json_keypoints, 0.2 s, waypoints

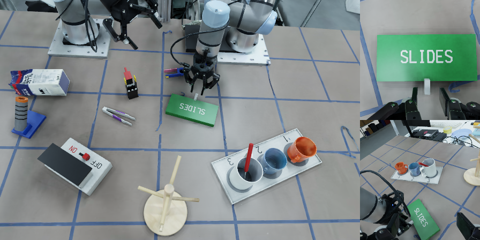R 363 -39 328, 43 66 -62, 67 -69 -27, 88. L 325 136 58, 17 -5 -98, -29 -96 0, 36. Camera 881 -1 772, -51 8 -86, 2 100 8
{"right": {"points": [311.4, -118.2, 401.8, 326.6, -2.0, 342.0, 399.2, -76.6, 313.0]}, "left": {"points": [304.6, 142.0, 176.4, 317.0, 108.9, 58.3, 333.3, 162.7, 58.3]}}

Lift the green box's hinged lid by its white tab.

{"right": {"points": [311.4, -118.3, 401.7, 326.6, -2.1, 341.9, 399.2, -76.7, 312.9]}, "left": {"points": [306.9, 141.9, 167.4, 319.3, 108.9, 49.3, 335.4, 162.5, 49.3]}}
